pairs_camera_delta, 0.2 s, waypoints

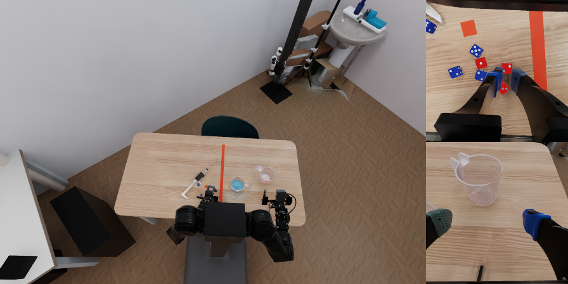R 358 291 1260, 2 -54 84, 100 1 -1, 95. L -5 343 1322, 12 4 99, 97 21 -12, 13. Camera 1347, 0 -47 -88

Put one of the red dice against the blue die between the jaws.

R: position x=+0 y=+0 z=+0 grip=+1 | L: position x=-7 y=-13 z=-17 rotation rx=+0.5 ry=+0.8 rz=+1.7 grip=-5
